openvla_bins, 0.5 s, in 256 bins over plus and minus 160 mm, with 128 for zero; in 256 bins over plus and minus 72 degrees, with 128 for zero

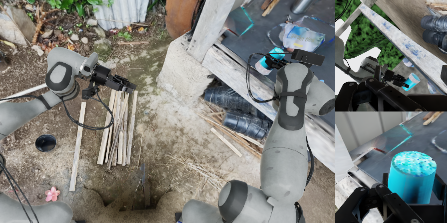R 460 -234 936, -14 -65 75, 95 13 29, 63. L -135 -89 882, 91 40 11, 1 -29 96, 87. Camera 1241, 15 -47 -87

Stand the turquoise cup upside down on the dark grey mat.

191 94 174 128 153 138 65 128 128 128 128 128 128 255
